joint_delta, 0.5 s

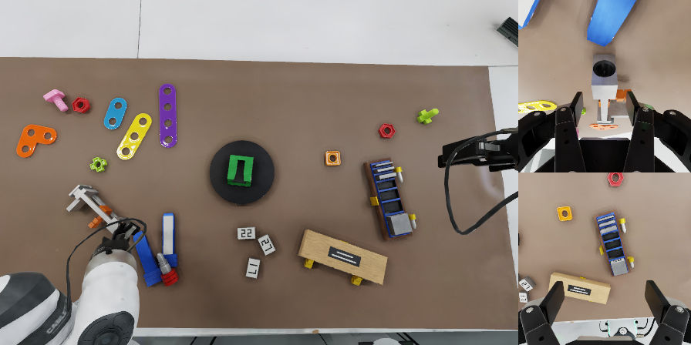R joints 5 -2 0 -96 0 94 10, 544 -358 333, 0 1 -100, -8 -100 -1, 88. L joints -20 -23 -3 -159 50 138 73, 412 363 86, 37 44 -82, -76 65 1, 54. Camera 459 9 765, 16 -2 -99, 0 -100 2

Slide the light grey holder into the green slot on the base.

L511509498500520516489501
